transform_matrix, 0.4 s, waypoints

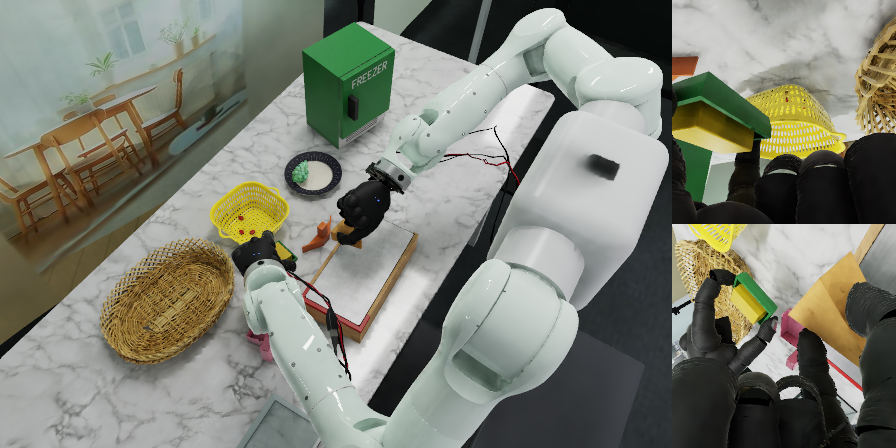R 360 2 140, 21 14 -97, -14 -98 -17, 31, tips 1 -121 200, 0 -163 190, -9 -130 105, 7 -131 92, 23 -123 99. L 457 126 93, -10 -46 -88, 98 -21 0, 60, tips -44 106 208, -44 185 193, -21 130 100, -12 126 86, 11 123 92. Camera 24 545 1079, 32 -48 -82, -83 -55 0
right matrix: 0.969 -0.137 0.206 0.360 -0.167 -0.976 0.137 0.002 0.182 -0.168 -0.969 0.140; gripper: 0.031; thumb: 0.001 -0.121 0.200; index: 0.000 -0.163 0.190; middle: -0.009 -0.130 0.105; ring: 0.007 -0.131 0.092; little: 0.023 -0.123 0.099
left matrix: 0.181 0.979 -0.098 0.457 0.863 -0.206 -0.461 0.126 -0.472 -0.001 -0.882 0.093; gripper: 0.060; thumb: -0.044 0.106 0.208; index: -0.044 0.185 0.193; middle: -0.021 0.130 0.100; ring: -0.012 0.126 0.086; little: 0.011 0.123 0.092

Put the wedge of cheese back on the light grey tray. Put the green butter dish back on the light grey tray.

right matrix: 0.981 0.101 0.168 0.330 0.067 -0.979 0.193 0.058 0.184 -0.178 -0.967 0.137; gripper: 0.011; thumb: 0.000 -0.120 0.200
left matrix: 0.181 0.979 -0.097 0.457 0.863 -0.205 -0.461 0.126 -0.471 0.000 -0.882 0.093; gripper: 0.044; index: -0.045 0.185 0.193
